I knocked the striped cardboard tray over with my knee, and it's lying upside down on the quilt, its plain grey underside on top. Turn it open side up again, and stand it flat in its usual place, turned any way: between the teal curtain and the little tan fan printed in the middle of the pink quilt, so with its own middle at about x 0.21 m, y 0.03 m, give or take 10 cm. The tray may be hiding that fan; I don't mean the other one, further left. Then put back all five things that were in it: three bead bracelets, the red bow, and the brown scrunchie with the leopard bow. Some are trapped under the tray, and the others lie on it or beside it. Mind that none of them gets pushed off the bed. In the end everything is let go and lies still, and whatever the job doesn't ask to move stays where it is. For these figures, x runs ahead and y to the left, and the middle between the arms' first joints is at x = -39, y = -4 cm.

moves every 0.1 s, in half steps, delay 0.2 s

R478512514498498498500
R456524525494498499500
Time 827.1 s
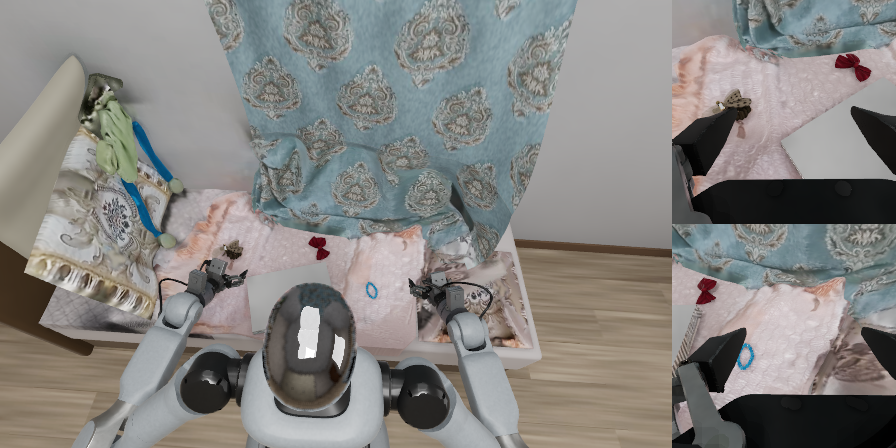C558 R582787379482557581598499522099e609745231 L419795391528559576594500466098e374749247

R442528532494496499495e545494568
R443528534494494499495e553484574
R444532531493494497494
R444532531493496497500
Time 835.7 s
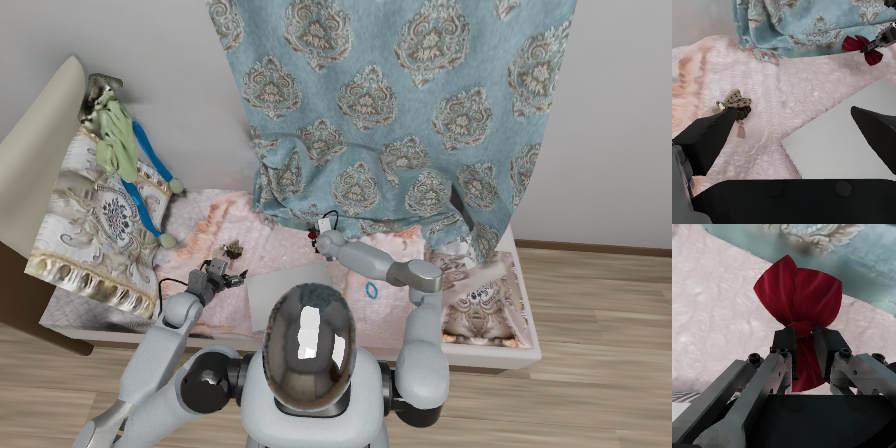C558 R493835439485585551596501526017e573742347 L419795391528559576594500466098e374749247

R563500474500504500490
R558498472
R563498476500502500490e558480480
R563498476502504500490e553478479
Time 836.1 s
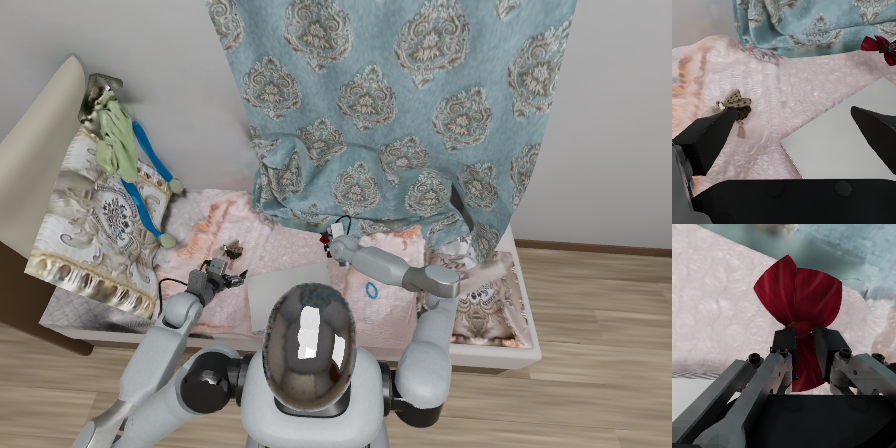C558 R508835434488585551597500523017e584741342 L419795391528559576594500466098e374749247

R561498474
R563498474500502500490
R565496477
R561496476500504500490
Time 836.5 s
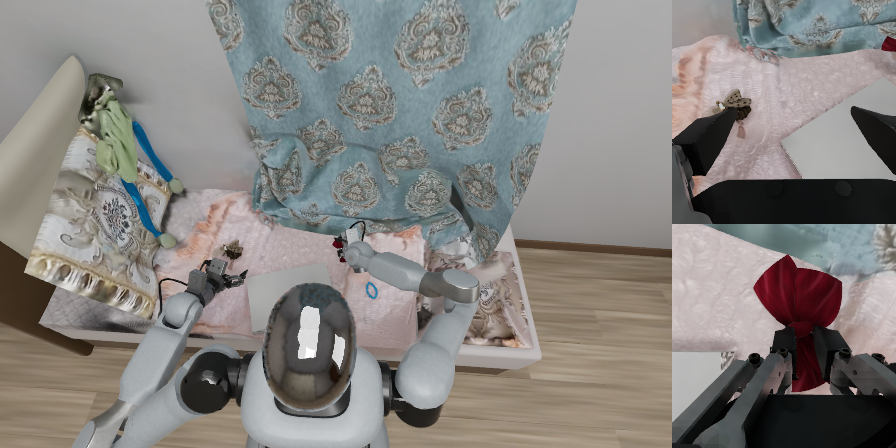C558 R522836428489585552598500521017e596738337 L419795391528559576594500466098e374749247

R563498476
R561500474502502502490
R565500475502504500490
R565502473
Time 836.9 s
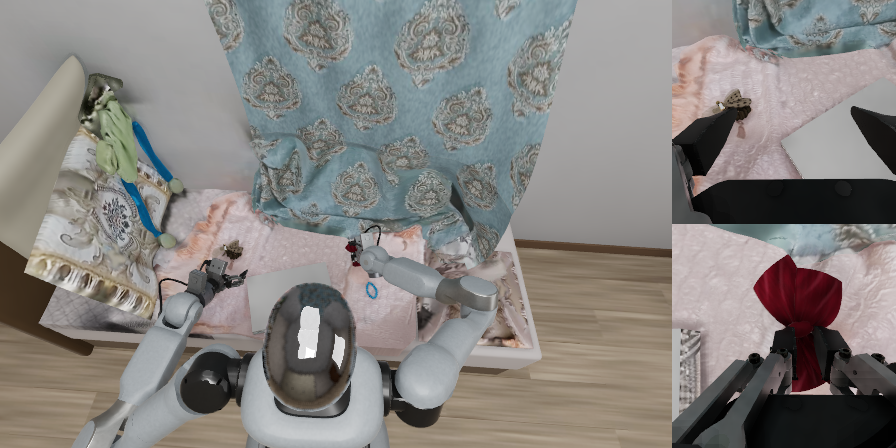C558 R535835424490584553598500519017e605735330 L419795391528559576594500466098e374749247

R561498476500502500490
R567498475500504500490
R565500475
R563506476500504500490
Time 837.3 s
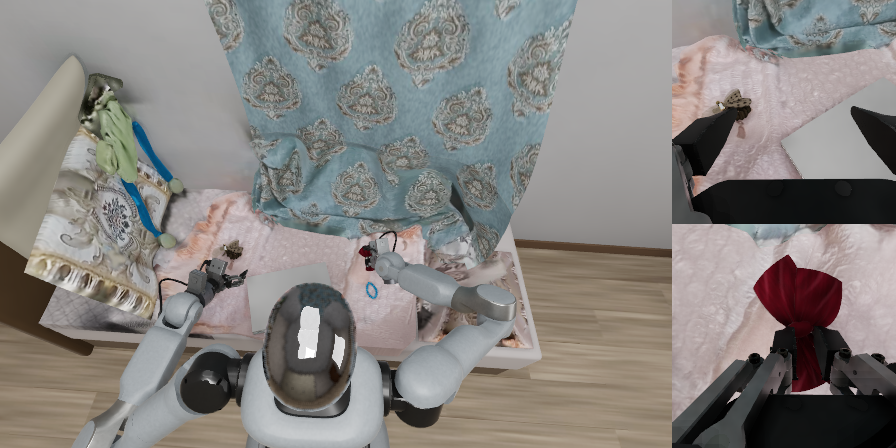C558 R549835418492585552599500516017e613731322 L419795391528559576594500466098e374749247

R563512476
R544530483
R525542492
R513544494
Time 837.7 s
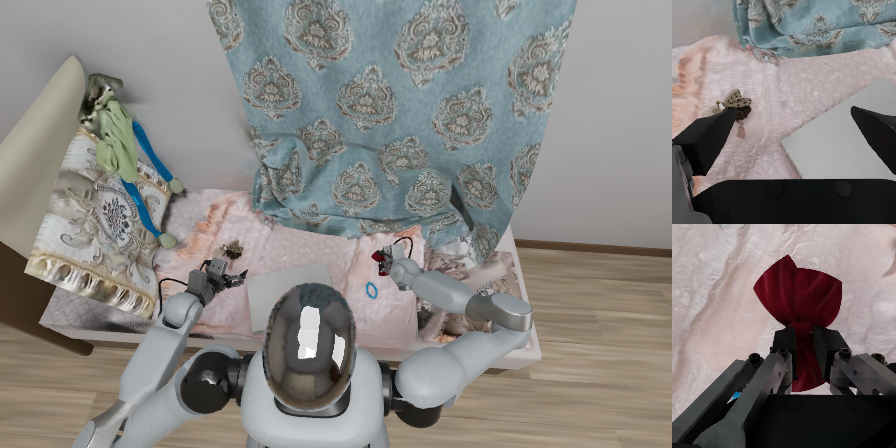C558 R561838414493585553599500514017e618730317 L419795391528559576594500466098e374749247

R510536498
R506528501e493522497
R500522502e493520497
R498518502
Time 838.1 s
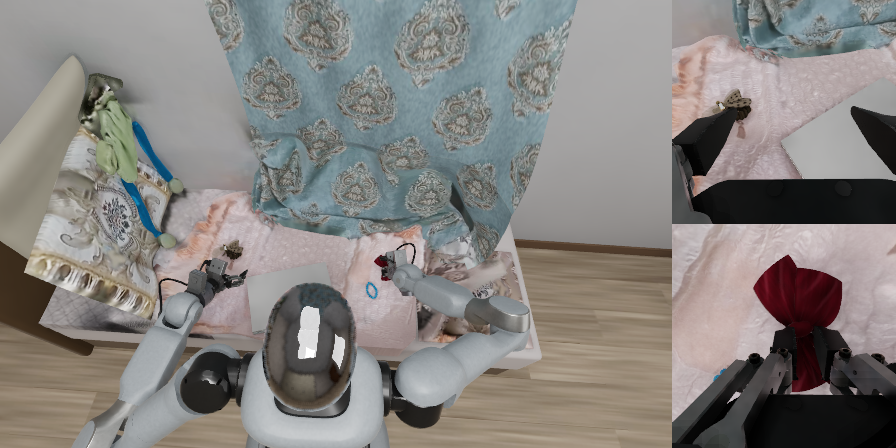C558 R562845413493585552599500514017e617732316 L419795391528559576594500466098e374749247

R499516504
R501514504
R503514504
R503514504
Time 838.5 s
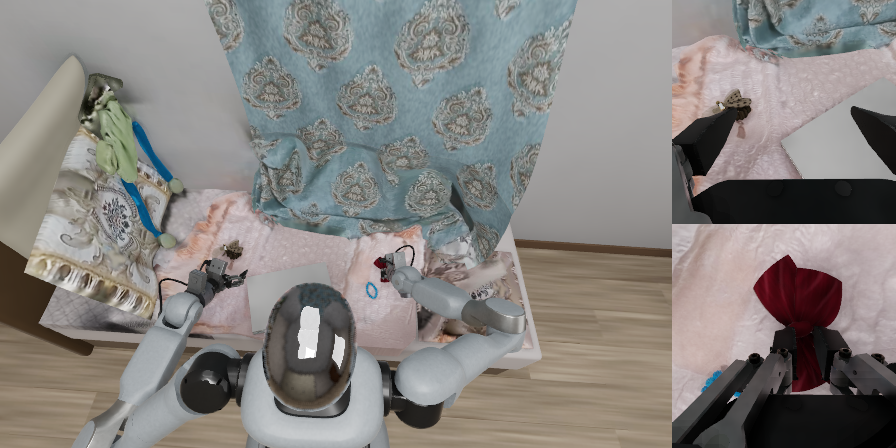C558 R562849413493585552599500514017e616734316 L419795391528559576594500466098e374749247

R500510502502500500540
R500506502502500500540
R500504500500500500534
R500500502500500500515
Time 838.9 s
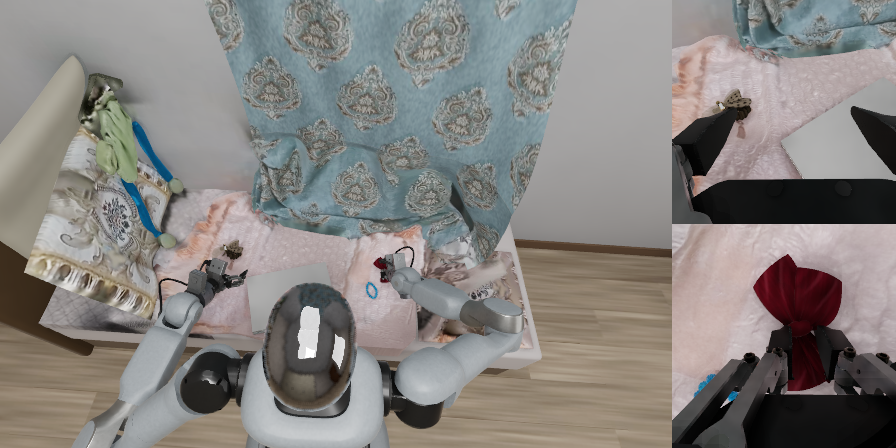C558 R562851413493585553599500514042e616735316 L419795391528559576594500466098e374749247

hold
hold
hold
hold
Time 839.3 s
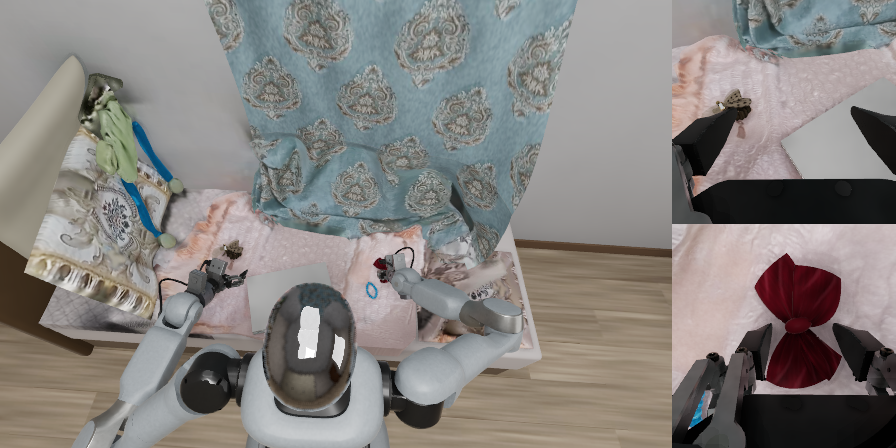C558 R562851413493585553599500514056e616735316 L419795391528559576594500466098e374749247

R499480496 L496528499495498493483
R500462490 L491558495490494485483
R495438497 L485568494487492484471e482484513
R488428500 L487558496488494486480e473472521
R483426505 L485552494489496492488
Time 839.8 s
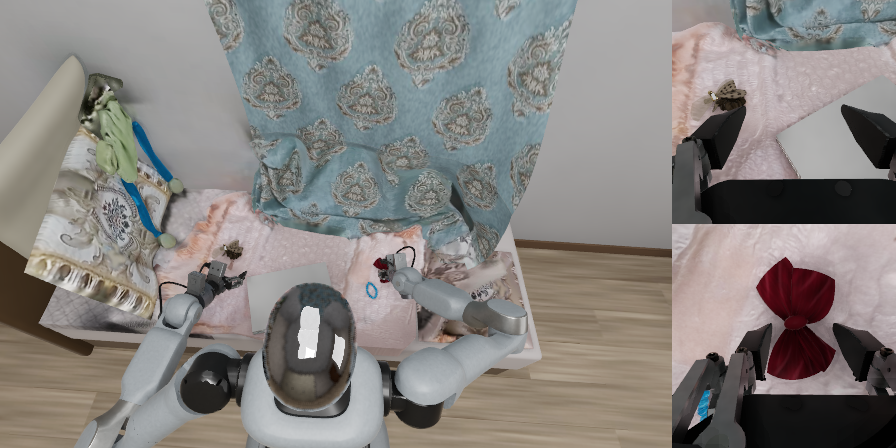C558 R563845411493585552599499513056e618733314 L418803390531560574594490469078e374749248

R462452502502492510492 L487560494488496488481
R441476499503486518492 L486566498487494484483e487496520
R439492496501486516487 L481574497487492484471e486494525
R439500496501486516491 L481576495486492486480
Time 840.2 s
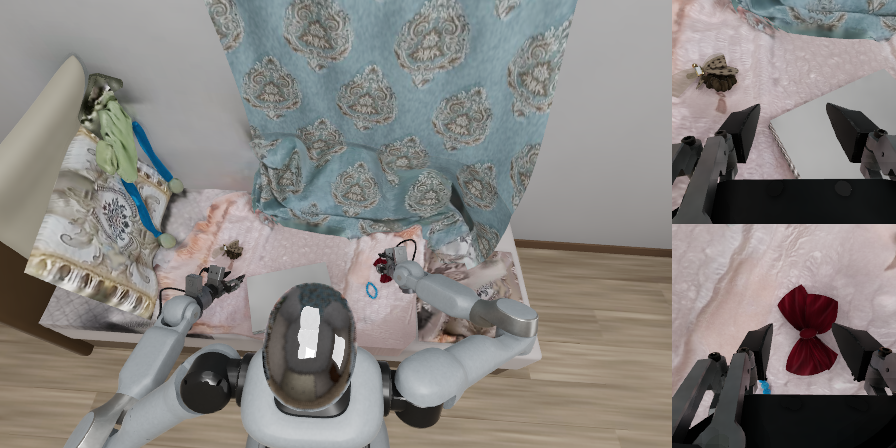C558 R555835412485584552598506519050e620729313 L416814390535563569594478473053e371748251

R433502499501484516488e490520502 L483576493485492484471
R441504498500486514492e490522502 L483574495487494482480
R439502500501488516488 L481576495485492482471e497510529
R437502500501488516491 L479574497485492484480e495510531
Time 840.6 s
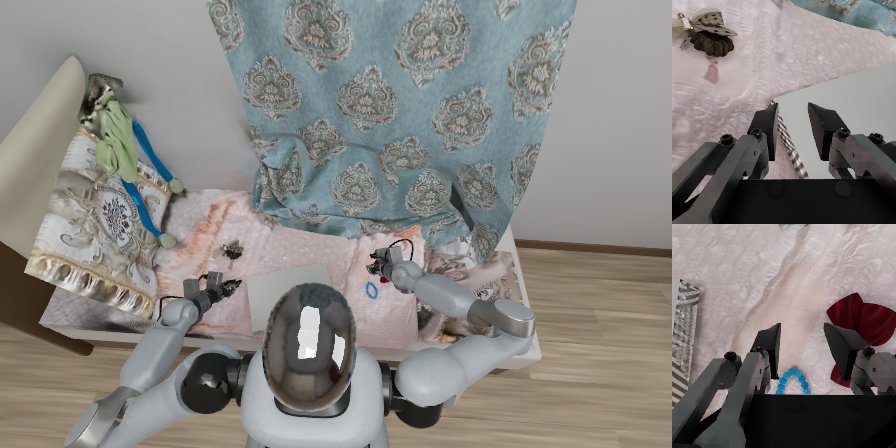C558 R542835411470581550594517529037e619731314 L414829388540565565591464479019e370749256

R439504500501486516487 L486544498493496493491
R439504500503486516491 L490518500
R441506498500488514487
R439506496500486514491 Le489488508
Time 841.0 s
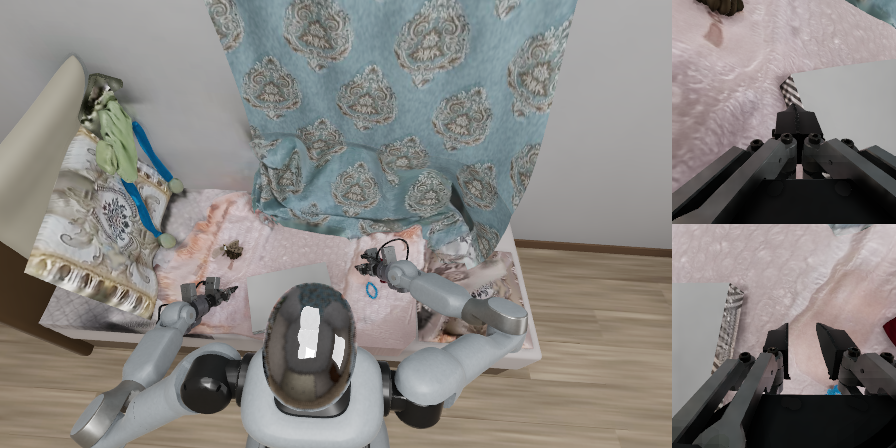C558 R528834411455576547588529539023e616735316 L412838388542566562589457485000e370751260

R443504499500488514489 Le487486510
R457506499500490510493e483526505
R465506500501492508500e484524503
R480502501501498506500
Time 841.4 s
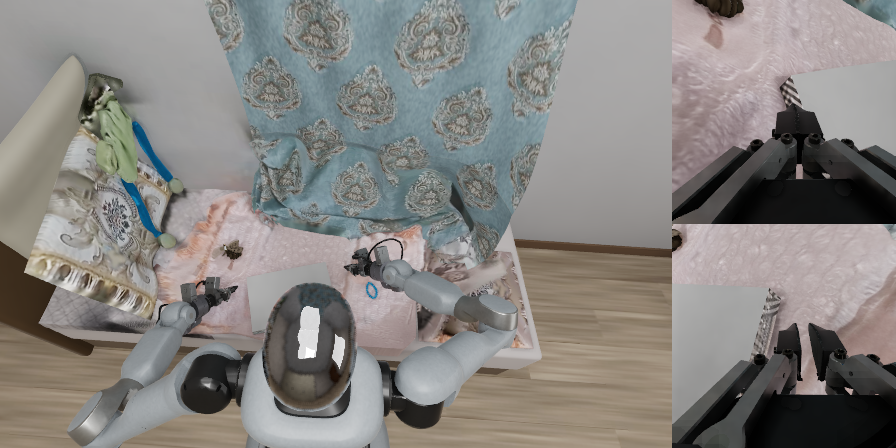C558 R516835410443571542580537547009e613738319 L412838388542566562589457485000e369749260

R484502503501498504492
R482500501501496506492
R480500501501496506500 Le491488508
R486504500501496504500 Le489488508
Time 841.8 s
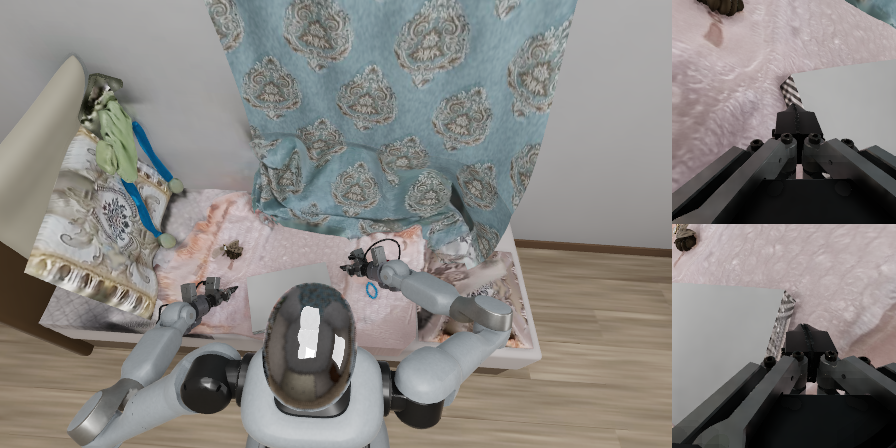C558 R511835410439568540577541549000e611740320 L412838388542566562589457485000e368749261

R486504500
R488504500500498502500
R486502498501496504500
R490502500
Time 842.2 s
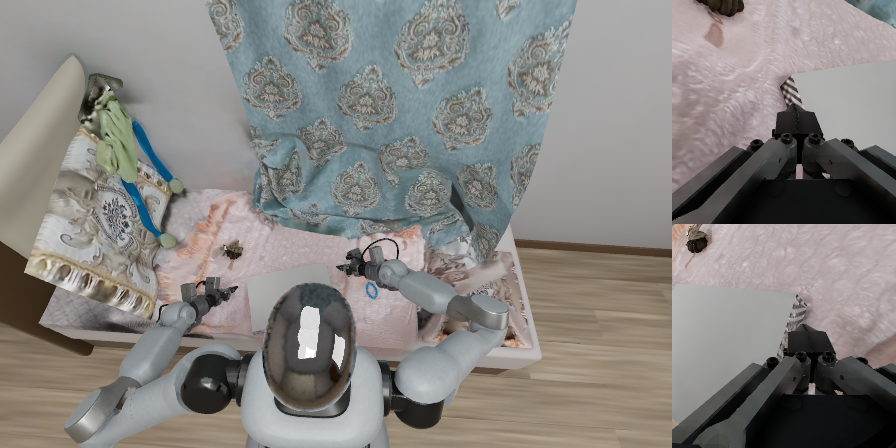C558 R508835410436566539575542551000e609741321 L412838388542566562589457485000e367748261

R496504501
hold
hold
hold
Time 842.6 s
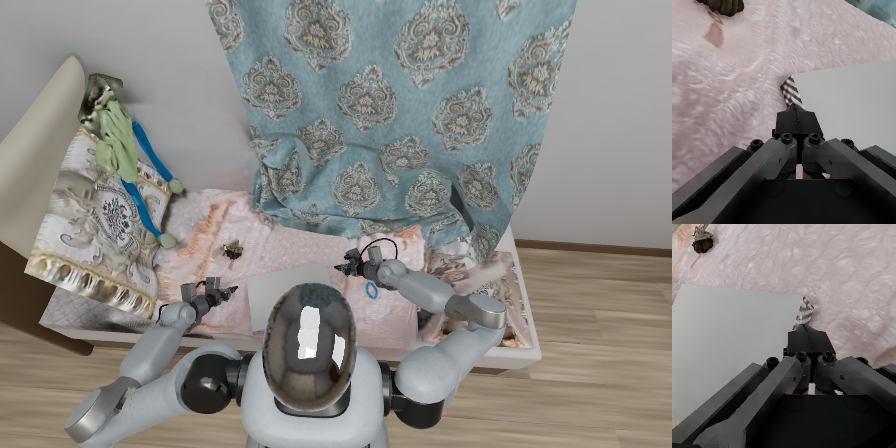C558 R507835410435566538574543552000e608743322 L412838388542566562589457485000e368749262

R499528504 L503526506
R495554509 L508550511
R495566507 L512560510
R497556507 L508552513
R499542508 L506536511
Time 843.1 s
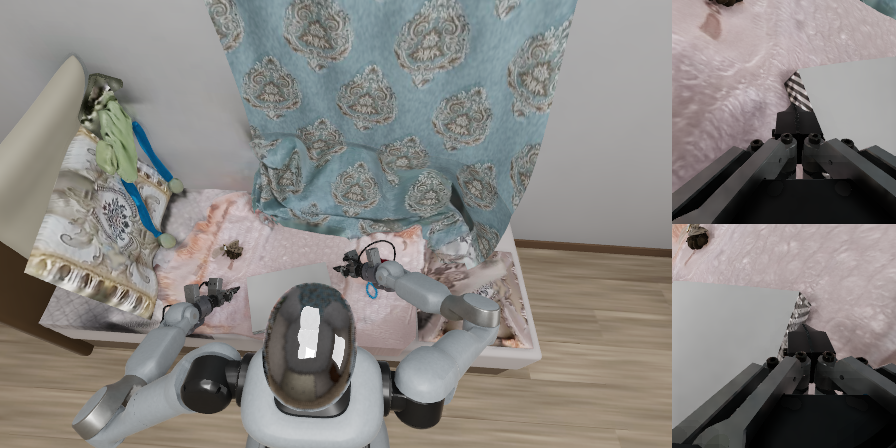C558 R505843411435565538574543552000e604745323 L413846390542566562589457485000e370753264

R488524502 L513520508
R481510497 L523508506
R477502496 L525502504
R481502495e493514495 L523500502
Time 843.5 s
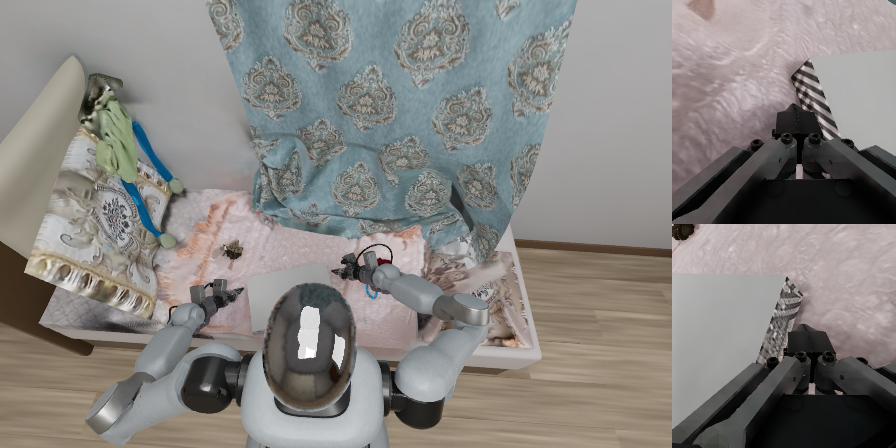C558 R503849411435566538574543552000e600749324 L415851392542566563589457486000e373757266

R483500497e493514493 L519498505
R483498497 L519498505
R483496497 L519498503
R483498495 L521498503
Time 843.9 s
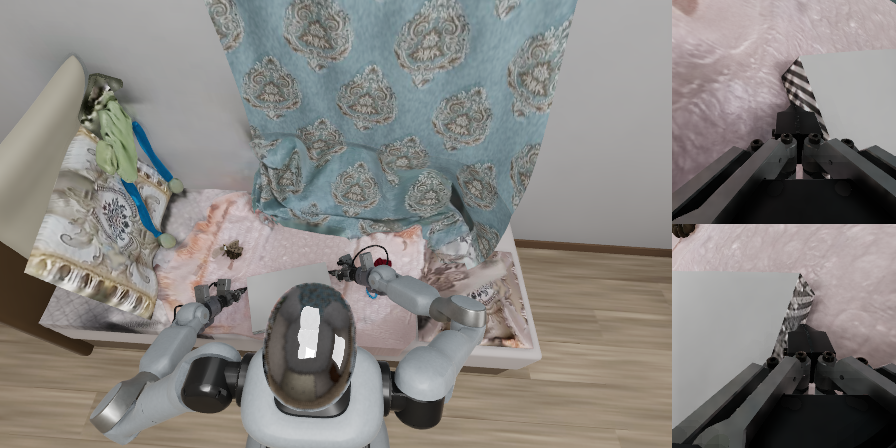C558 R500849411435566539574543552000e599751324 L418851392542566563589457486000e374759267

R483498495 L521496503
R483496495 L520496501
R483496493 L520494499
R483496493 L520494499
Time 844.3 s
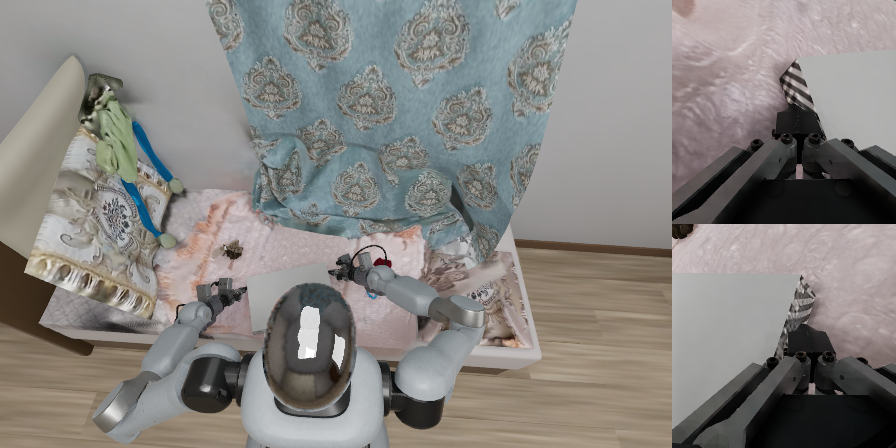C558 R500850411436566539575542551000e599751324 L418852393540567563590459486000e374760267

R483496493 L520494497
R483496493 L520494497
R483496493 L520494497
R485496492 L520494497
R485496492 L520494497
R485496492 L520494499
R485496492 L520494499
R485496492 L520494497
R485496492 L520494497
R485496492 L520494497
R487490492 L518488497
R489482492 L517482495
R490468491 L519464495
R491456493 L521452494
R492436489 L523434490
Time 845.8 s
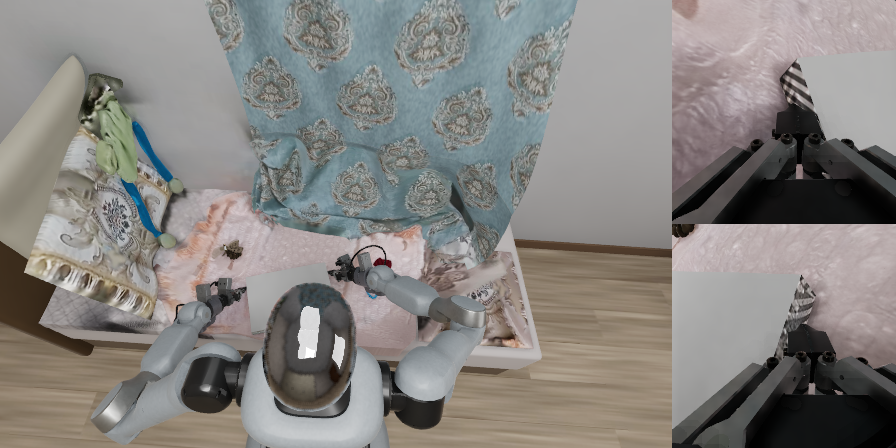C558 R500848410436567539575542551000e600750323 L418850392540567562590459487000e373758266

R493424481 L523422482
R497410470 L528410471
R498402460 L530402461
R501402447e551472453 L534402446e465416461
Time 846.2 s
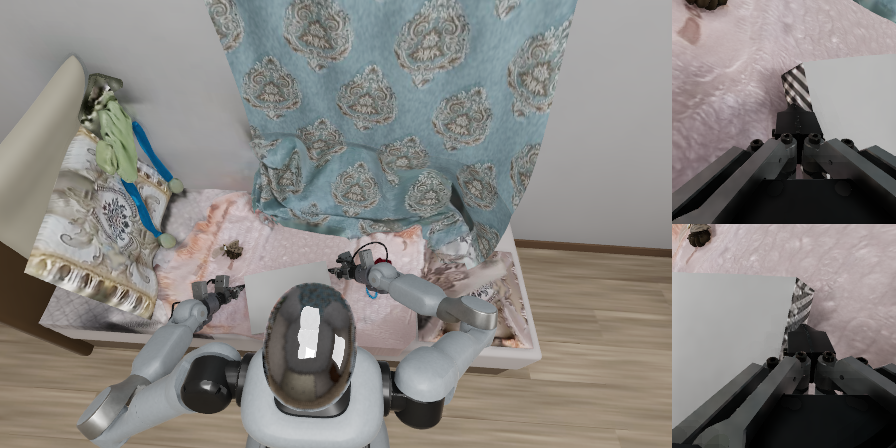C558 R501835407436567539575542551000e607745320 L419836389540567563590458487000e369750261

R504404437e552470447 L536402435e472412454
R507412422 L540412423
R509420416 L541418416
R507440418507498505500 L538438421508504499500
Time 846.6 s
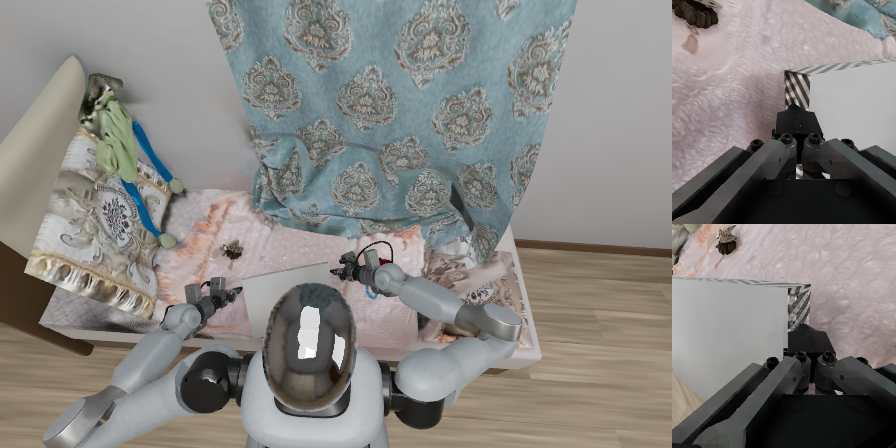C558 R503818395436566539575542551000e617738311 L422819377540567563590458487000e366736250

R506456424513498506500 L535450429514504500500
R505468430513498504500 L534460436514504500500
R502474441517498505500 L530466450520504501500
R502476449521498507500 L528468459524504500500
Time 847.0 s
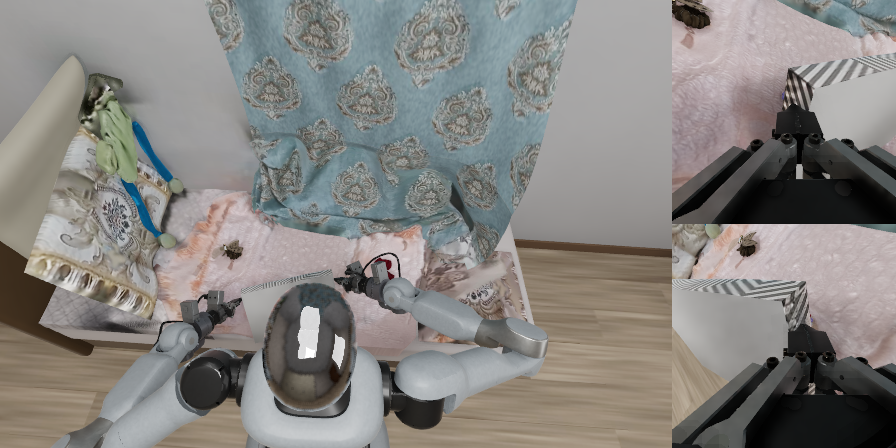C558 R506808382435562544574539554000e625732299 L425810363539563567591462483000e372727233

R501484447521498507500 L527476455522502500500
R502484449521498507500 L529478455523502502500
R503486447521498507500 L531480452523504502500
R503488445521498507500e509492456 L531482452522504500500
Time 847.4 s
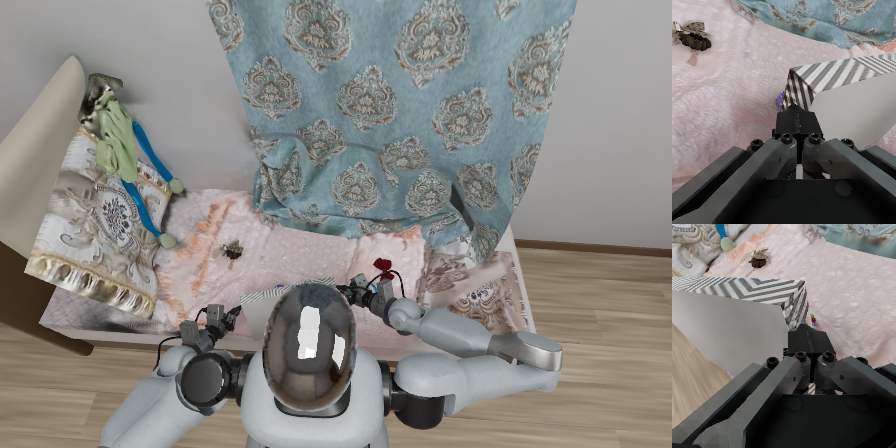C558 R508804374433550554573532561000e628728290 L427805355536551578592469477000e380722221

R501492443521498507500e507496458 L528488451522502500500
R501490443522498509500 L526492449523504502500
R501492445520496509500 L526494449521504503500
R500498449515496506500 L527496455518504501500
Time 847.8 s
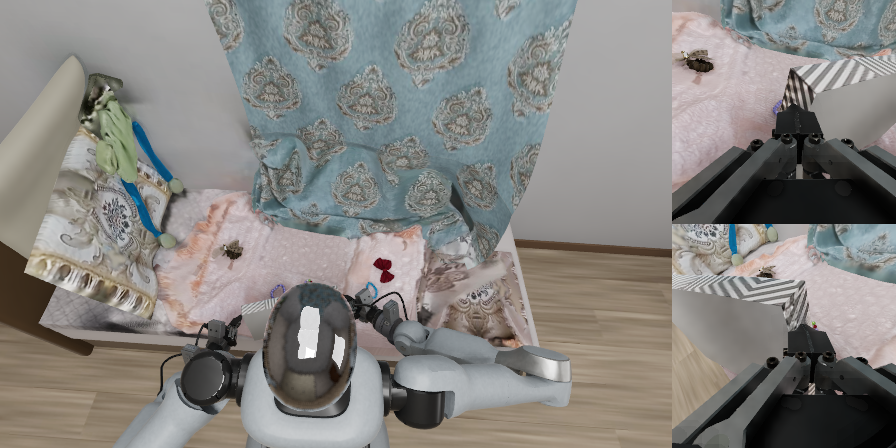C558 R510802365431537562572523566000e630726283 L429803346535538586593477472000e389719213

R501502459513498504500 L526496463514504500500
R498500466511498504500 L524496472510504500500
R497502470509498503500 L524498476508506499500
R496500474506498501500 L523498478508506499500
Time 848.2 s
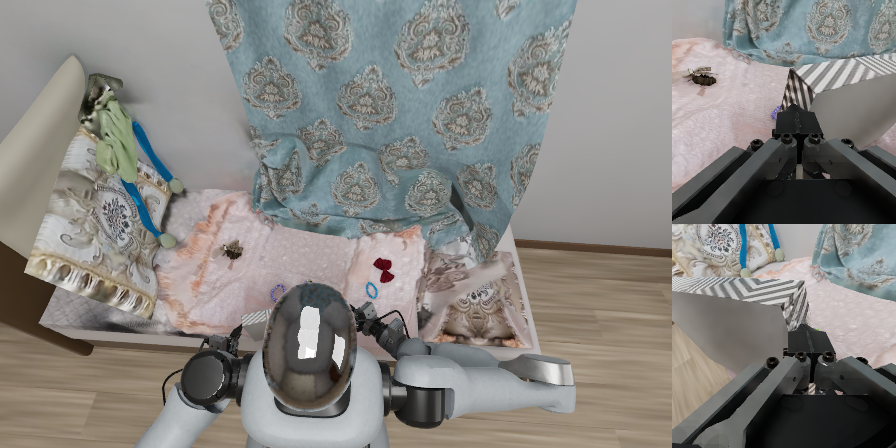C558 R512802357430528566571518568000e631726280 L430802340533529590594483470000e396718208

R494498477507496503500 L521498480506504501500e541510479
R494496479507496503500 L521496482506504499500e549514476
R496498476506498501500 L520492487508504499500
R494498479507498503500 L518492489508506501500
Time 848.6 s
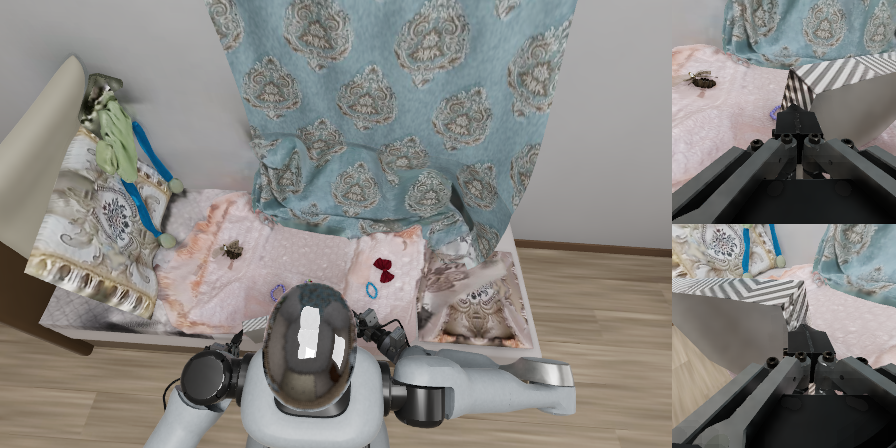C558 R513802354430524567571515569000e630727279 L431803335533525591594484470000e401719205

R493500485 L519496493504506499500
R492500491 L520496497e517508493
R493496493 L520494499e517506493
R490494491 L516492501
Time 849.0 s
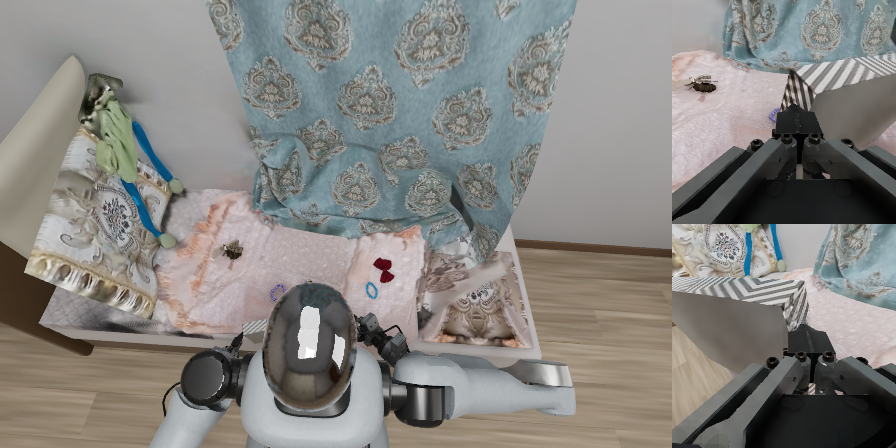C558 R513802353430522568571514569000e630727278 L432803334534523591594486469000e405720203

R490494491 L516492501
R491494493 L516492501
R491494493 L516492501
R491494493 L516492501
R491494493 L516492499
R491494493 L516492499
R491494493 L516492499
R491494493 L516492499
R491494493 L516492499
R484478517 L512476524
R480462540 L508460547
R479448556 L506448564506504499500e491522510
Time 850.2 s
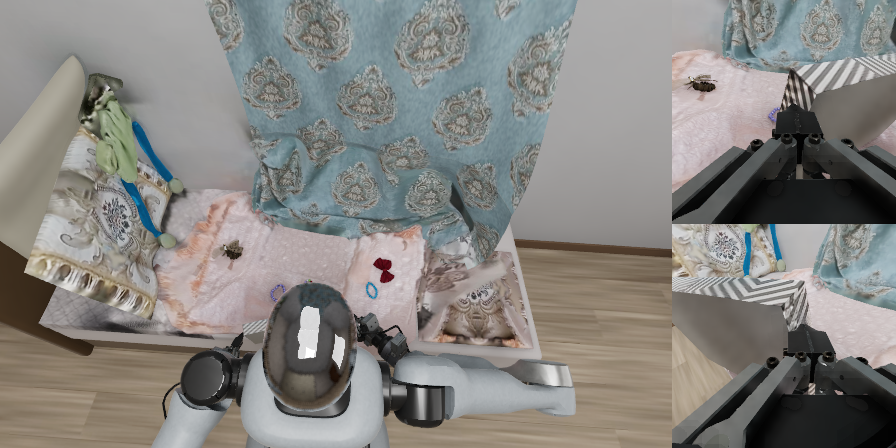C558 R513803353430523567571514569000e630727279 L431803335534524591594485469000e406721203

R481452558 L508450563504504499500e492528511
R487464555502500502500 L513460569504506499500
R492474552502502502500 L517468576504510499500
R493484532 L517478552504510499500
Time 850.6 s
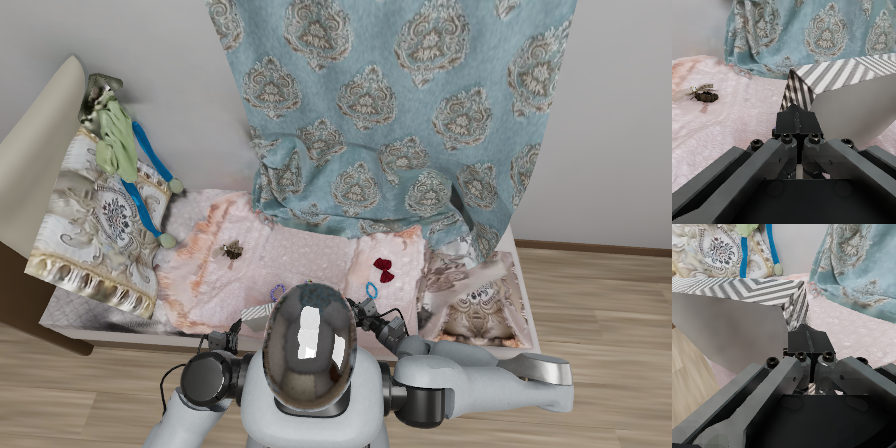C558 R511795366430523568572514568000e630727281 L430796348534524591594486469000e402726206

R497490531502502502500 L521480551504510499500
R501494540502504500500e492520503 L524490563502510498500
R497492533e494518501 L524488551504510499500
R497492533502502502500 L524492547506510499500
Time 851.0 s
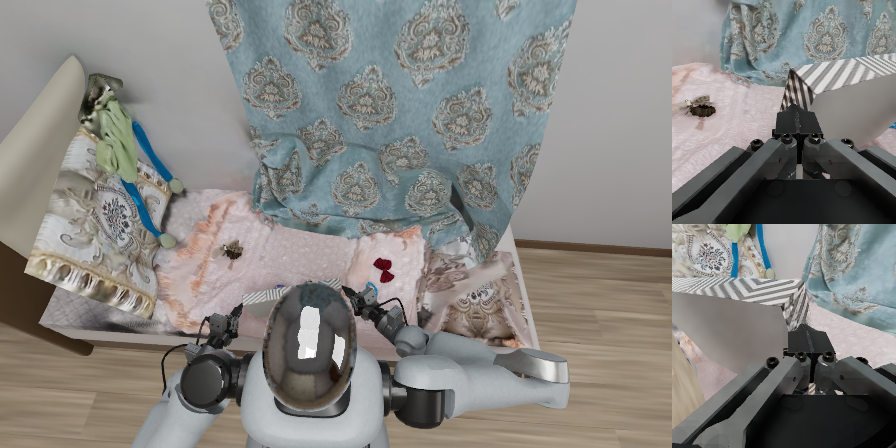C558 R512794374433523571574514566000e629729283 L430795361538523590592486465000e396734213

R498496539505504503500 L525496557506510499500
R497494531507502503500 L522492547506510499500
R497494531504502501500 L525494544504510497500
R501494540506504501500 L527498556504512499500
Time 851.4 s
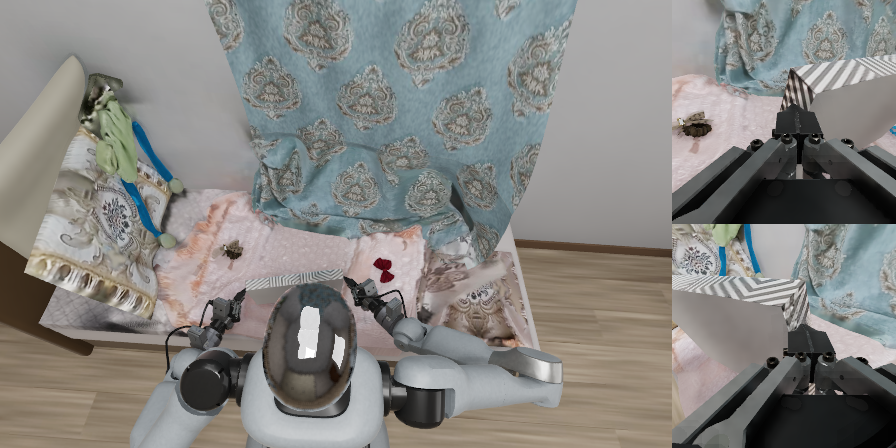C558 R514794382436521574577513563000e628733285 L431794371541520589591488461000e390744222

R498490535507502503500 L526492546506510499500
R497492533504502501500 L524496545504510499500
R499494543506504501500 L527500554504512499500
R495492533506502501500 L525494544506510499500
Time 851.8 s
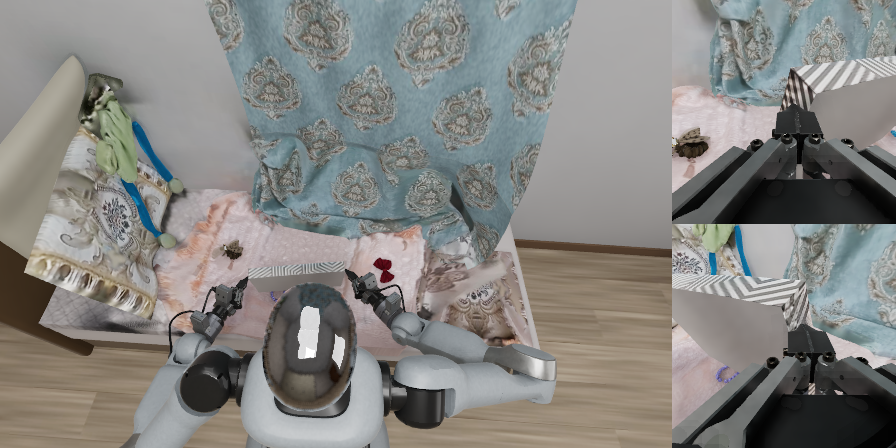C558 R516794389439519577579512560000e626736287 L432795382544519588590489457000e386751232

R497494533506502501500 L525498542504510497500
R501494542506504501500 L529502554504512497500
R496492535506502501500e487524504 L525496542506510499500
R498496535506502501500e485528505 L527502540504510499500
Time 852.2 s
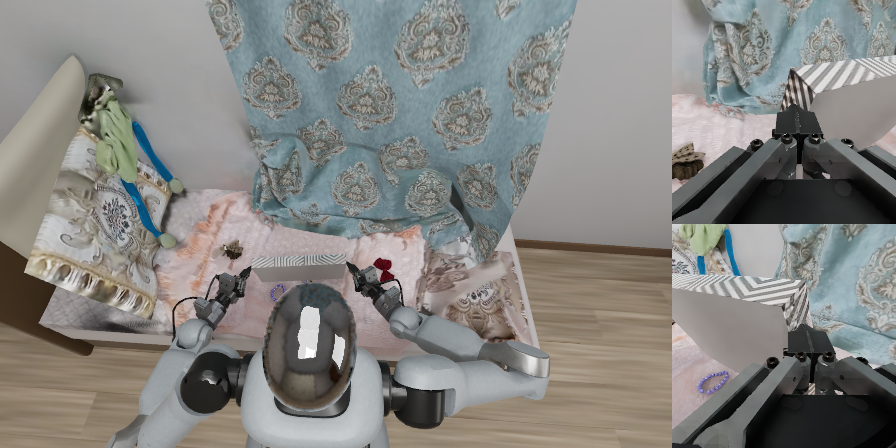C558 R517795398442516580581509557000e624739289 L434794395548516586588491453000e384758243

R499502541506502501500 L529506552504512499500
R495498531 L525500542504510499500
R494498535506502501500 L523506541504508499500
R498500547506504501500 L529512552504510499500
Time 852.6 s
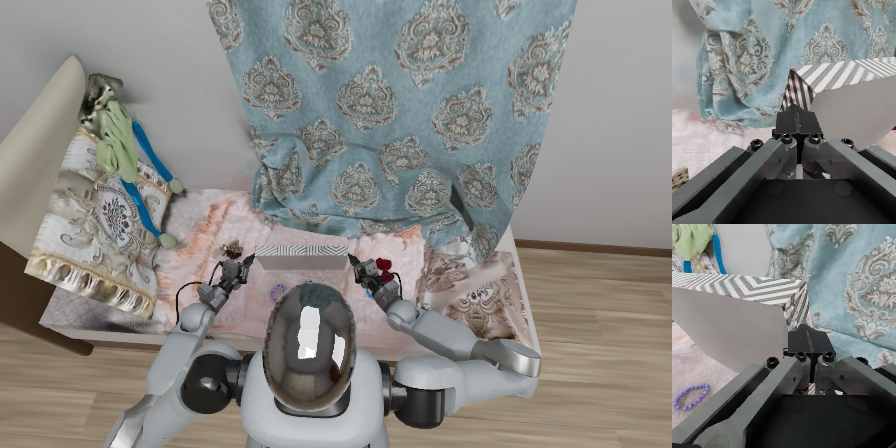C558 R518795405444514582583508555000e621744292 L435794405551513585586493450000e383765254

R496498535 L525506539504508497500
R498498535506500501500 L527508538504510497500
R497504545506502501500 L528514550504510499500
R494502535 L525506539504508499500
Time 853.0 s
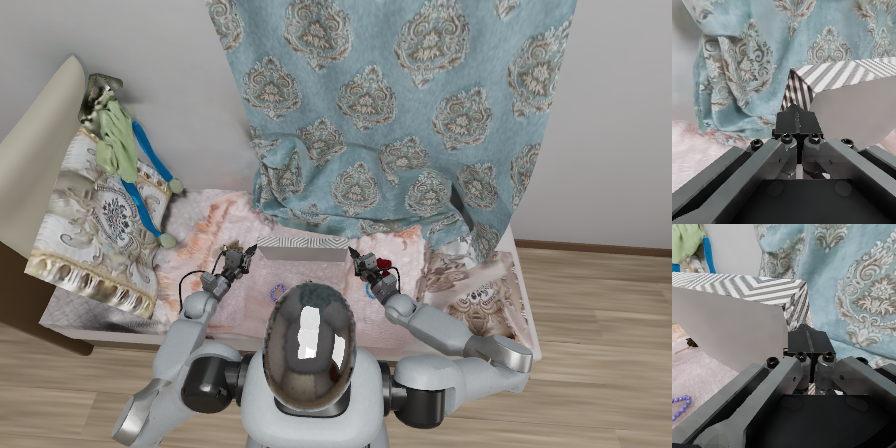C558 R520797413447511584585506552000e618748295 L437796415554511584584494447000e385769264

R496500535506500501500e480524511 L527512538504508497500
R499504545508502501500e472530515 L531516552504510497500
R495504533 L527510538502508500500
R493506534504500499500 L525512539504508499500
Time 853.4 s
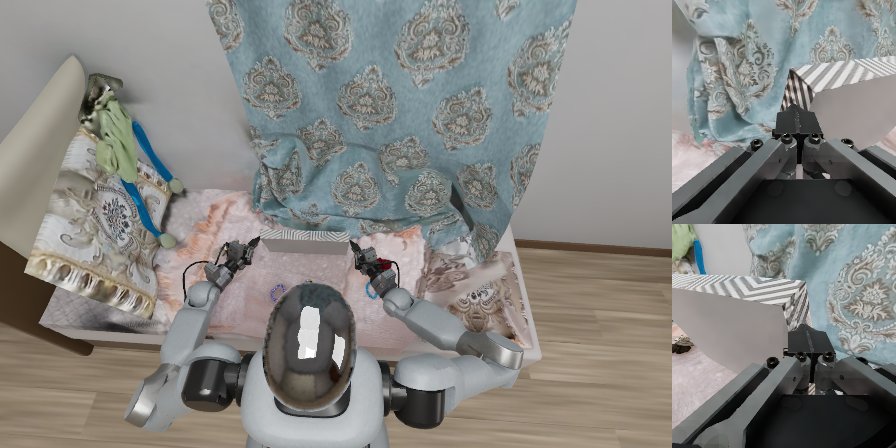C558 R521798423450508586587505550000e614752298 L438798427556507582583496444000e387774275

R498506547506502499500 L530518550504510499500
R496500537506500501500 L527512538502508500500
R493500532506500501500 L526512534502508500500
R498502535506502499500 L528516538504510497500
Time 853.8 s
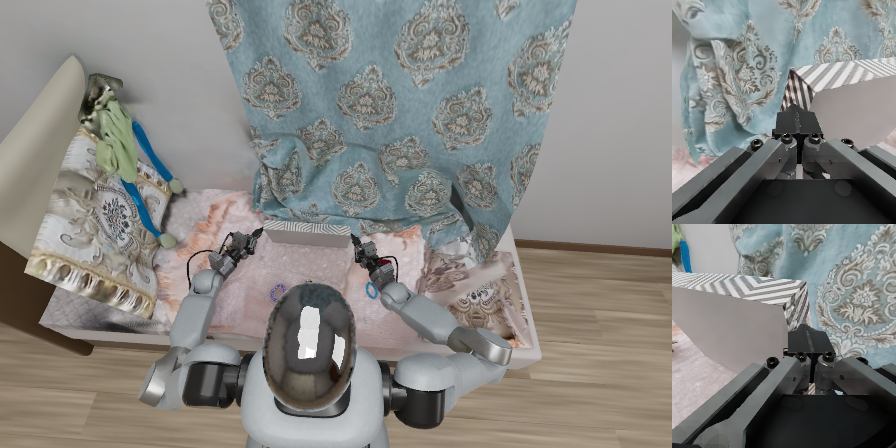C558 R522801430452506587588504548000e609756302 L439799436558505581581498442000e391776287

R496502537506500499500 L528512538504508497500
R491498520e481516505 L523514517500506500500
R495498517504500499500e484516503 L526510512500508500500
R495500517 L527508516502508500500
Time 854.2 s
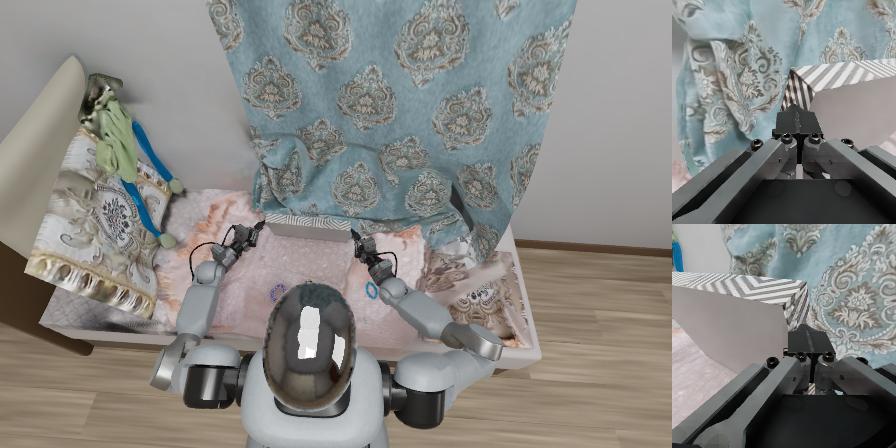C558 R523802436453504588588502547000e606758305 L440801444560504580580498440000e395777296

R492500515 L525506516502506500500
R492496513504498499500 L524508510502506500500
R492494513 L526506508502506500500
R492496511504500499500 L524506508500506498500
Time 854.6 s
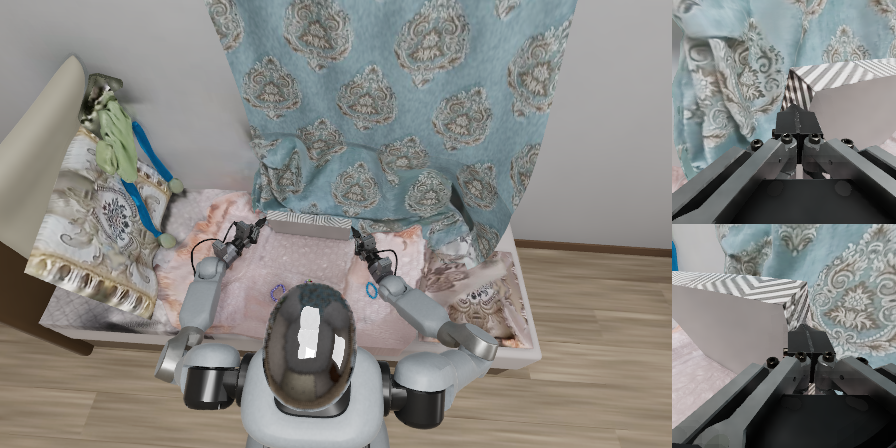C558 R524803439455503589589502545000e603760306 L441802448561502579579499439000e396778301

R492494511 L525506506500506498500
R491496510 L525506506502506500500
R493498507e488510500 L527506502502506500500
R492498503e491510495 L526506496500506500500
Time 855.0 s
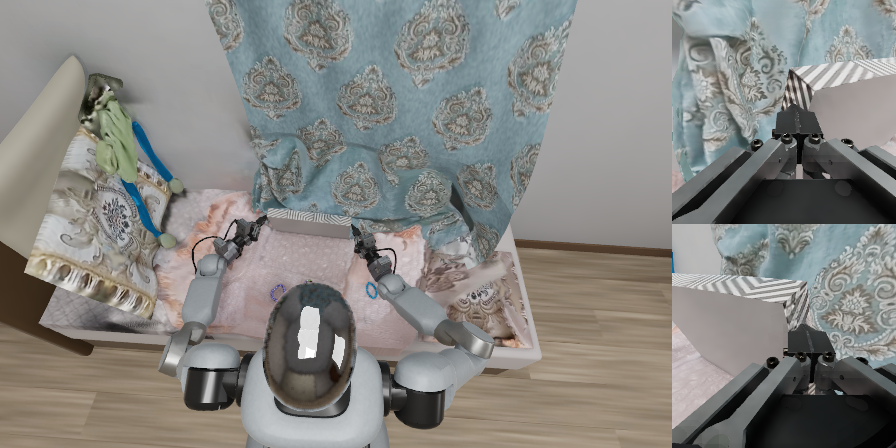C558 R524803442456502590590501544000e601761307 L441802452561501579579500439000e398778304

R492498499 L525504492498506500500
R491498497 L525504490498506500500
R491498497 L525504490500506500500
R491498497 L525504490500506500500
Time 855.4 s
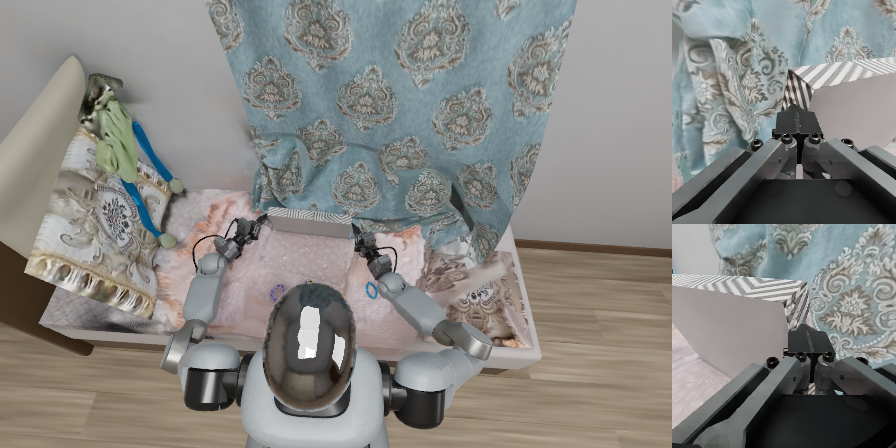C558 R524803443456502590590501544000e601762307 L441802452561501579579499439000e399777306

R491498497 L523506490500506500500
R491498497 L523504490
R491498497 L523504492
R491498497 L523504492
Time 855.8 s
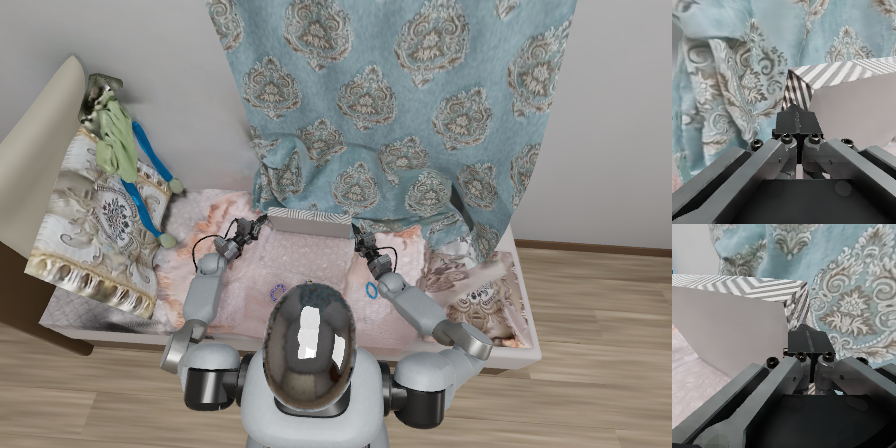C558 R524803443456502590590501544000e601762306 L441802452562501579579500438000e398778305

R491498497 L523504492
R491498497 L523504490
R491498497 L523504490
R491498497 L523504492
R489506480 L522512474
R486512462 L519520454
R482524440490498502500 L516528435488506502500
R482530428478496504500 L514534425476506502500
R482522438480496503500 L518522436480504501500
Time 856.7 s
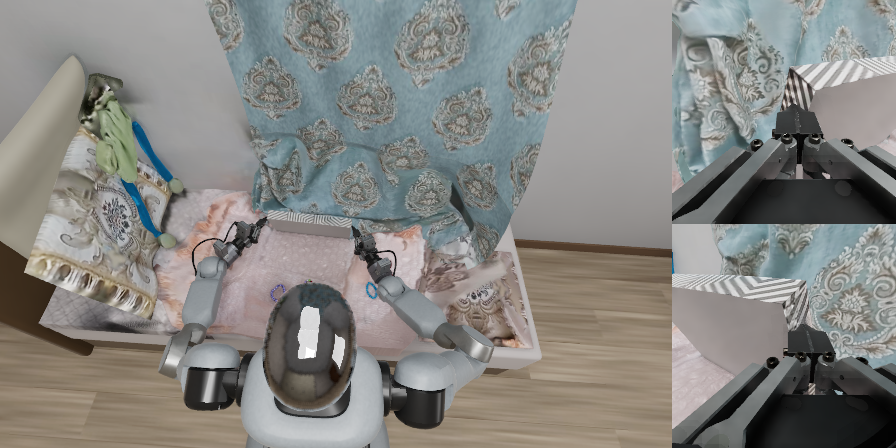C558 R523805437456503590590502544000e602762303 L440805446562504578578498438000e396778300

R482522442480496501500e521496464 L517522441482504501500
R482530438476498502500e518496463 L516528435478506502500
R482528442480498503500 L516528439480506501500
R483532448481498505500 L517534444480504501500
